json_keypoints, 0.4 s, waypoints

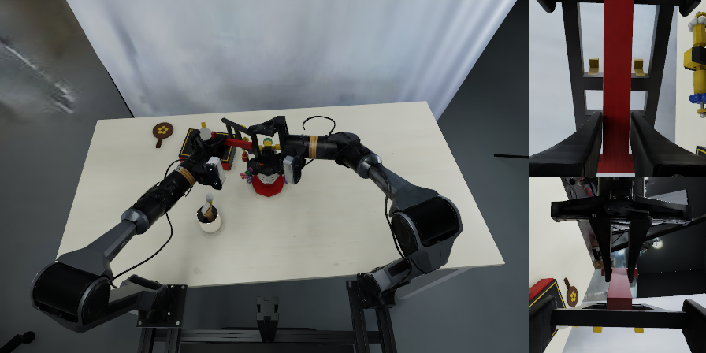R 311 6 324, 25 95 -18, 23 12 96, 88. L 338 96 306, 77 -63 -10, -23 -12 -96, 18. Camera -161 4 934, 53 -2 -85, -5 -100 -1
{"right": {"points": [281.0, -107.8, 346.2, 298.1, -0.3, 272.4, 323.4, 13.1, 376.2]}, "left": {"points": [245.9, 171.9, 319.0, 333.5, 93.6, 288.2, 342.4, 98.3, 324.7]}}

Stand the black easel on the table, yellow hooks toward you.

{"right": {"points": [291.4, -117.5, 345.1, 320.2, -12.9, 275.3, 341.7, -0.7, 366.7]}, "left": {"points": [224.1, 169.6, 322.0, 310.8, 88.8, 299.9, 316.0, 91.6, 321.9]}}
